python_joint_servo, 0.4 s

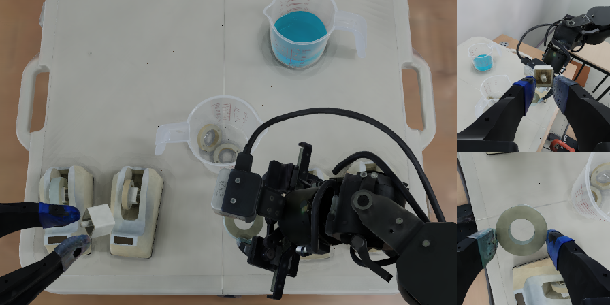R joints 33 30 -63 79 33 32 -36, 267 -15 87, 11 54 -84, 97 -23 -2, 44. L joints 1 -98 41 117 -59 -29 -32, 222 115 321, 41 -89 -22, -88 -45 14, 17. Camera 157 -10 733, 29 3 -96, 0 -100 -3
right.servo_j([0.575, 0.530, -1.107, 1.373, 0.567, 0.563, -0.634])
right.gripper.move(0.044)
left.servo_j([0.022, -1.707, 0.712, 2.040, -1.029, -0.503, -0.557])
left.gripper.move(0.017)

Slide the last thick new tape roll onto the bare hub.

right.servo_j([0.520, 0.883, -1.061, 1.671, 0.739, 0.614, -0.368])
right.gripper.move(0.000)
left.servo_j([0.006, -1.445, 0.690, 1.920, -0.768, -0.625, -0.694])
left.gripper.move(0.000)
